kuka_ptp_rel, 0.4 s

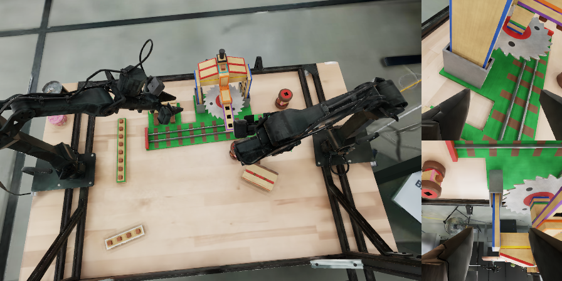R joints 12 95 81 -86 45 -76, 65 -182 209, 71 2 -71, -3 100 0, 45. L joints 31 86 46 3 14 -8, 170 79 145, 18 -80 -58, -88 -39 26, 59. Camera -261 -15 890, 36 -2 -93, -9 -100 -2

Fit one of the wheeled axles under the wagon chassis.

R: GRIP(45.8)
L: PTP_REL {A1 7.76, A2 -2.94, A3 1.74, A4 -30.19, A5 -6.67, A6 -17.29}
L: GRIP(53.5)
